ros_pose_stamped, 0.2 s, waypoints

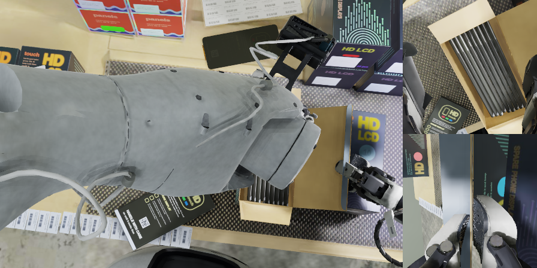R 378 -189 156, 42 73 -54, 6 -61 -79, 2. L 446 -69 213, 45 -17 -88, -35 -94 0, 86. Camera 225 11 894, 21 4 -98, 20 -98 0
right_pose: {position: {x: 0.3781, y: -0.1887, z: 0.1559}, orientation: {x: -0.874, y: 0.071, z: -0.206, w: 0.435}}
right_gripper: {position: 0.0022}
left_pose: {position: {x: 0.4457, y: -0.0688, z: 0.2125}, orientation: {x: 0.954, y: -0.170, z: 0.243, w: 0.043}}
left_gripper: {position: 0.0861}

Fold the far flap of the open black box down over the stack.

right_pose: {position: {x: 0.3782, y: -0.1889, z: 0.1560}, orientation: {x: -0.873, y: 0.070, z: -0.206, w: 0.436}}
right_gripper: {position: 0.0000}
left_pose: {position: {x: 0.4684, y: -0.0689, z: 0.2026}, orientation: {x: 0.938, y: -0.235, z: 0.247, w: 0.063}}
left_gripper: {position: 0.0455}
